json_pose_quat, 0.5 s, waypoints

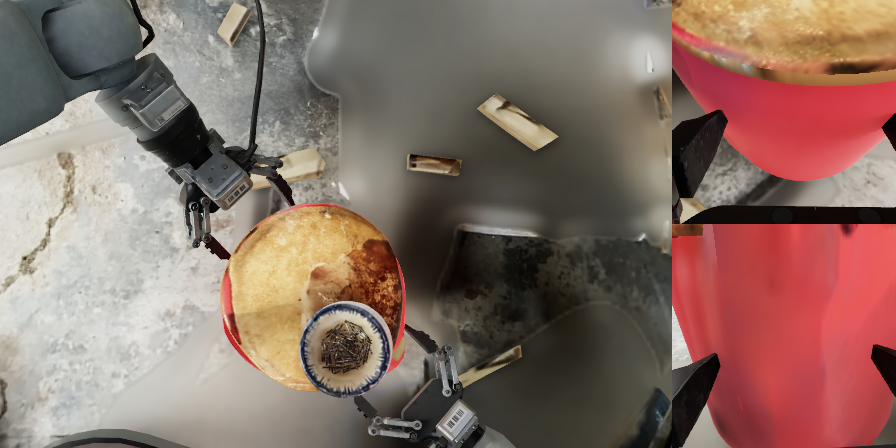R 242 -70 124, 43 88 -21, 90 -44 -1, 95. L 325 92 128, -36 -77 -53, -91 42 1, 92. Camera 271 106 835, 14 -12 -98, 33 -93 16
{"right": {"position": [0.242, -0.070, 0.124], "rotation": [0.338, -0.661, -0.408, -0.531], "gripper": 0.095}, "left": {"position": [0.325, 0.092, 0.128], "rotation": [0.412, 0.472, -0.736, 0.256], "gripper": 0.092}}

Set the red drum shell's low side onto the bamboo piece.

{"right": {"position": [0.246, -0.065, 0.166], "rotation": [0.338, -0.643, -0.406, -0.555], "gripper": 0.090}, "left": {"position": [0.318, 0.075, 0.169], "rotation": [0.410, 0.461, -0.742, 0.263], "gripper": 0.089}}
